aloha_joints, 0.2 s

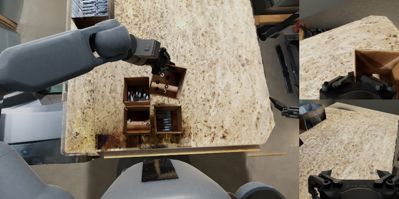R joints -129 52 110 122 50 -35 -52, 295 -458 260, 75 29 -60, 37 -93 1, 103. L joints 132 57 -98 -103 -60 19 36, 423 -112 227, -1 -66 -76, -93 29 -24, 3. Camera 171 10 861, 22 -2 -98, -10 -100 0
[2.303, 0.995, -1.718, -1.790, -1.048, 0.328, 0.632, 0.03, -2.248, 0.908, 1.913, 2.131, 0.866, -0.608, -0.902, 1.00]

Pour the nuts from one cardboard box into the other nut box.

[2.255, 0.937, -1.713, -1.875, -0.916, 0.210, 0.652, 0.00, -2.248, 0.908, 1.913, 2.131, 0.866, -0.608, -0.902, 1.00]
